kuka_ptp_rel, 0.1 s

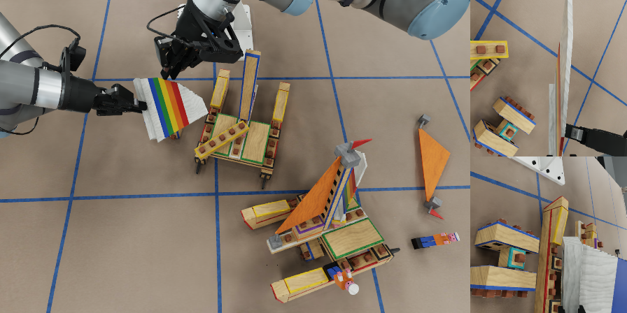R joints 47 -68 80 1 144 284, 427 -190 180, -15 79 -59, 10 61 79, 15. L joints -29 -141 -101 -106 -109 -107, 409 -104 282, 14 -52 -84, 40 -75 53, 20. Camera 851 -9 816, -41 6 -91, 5 100 5

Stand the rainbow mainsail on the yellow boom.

R: GRIP(0.0)
L: PTP_REL {A1 0.13, A2 -0.19, A3 0.80, A4 -0.62, A5 0.13, A6 -0.04}
L: GRIP(20.1)
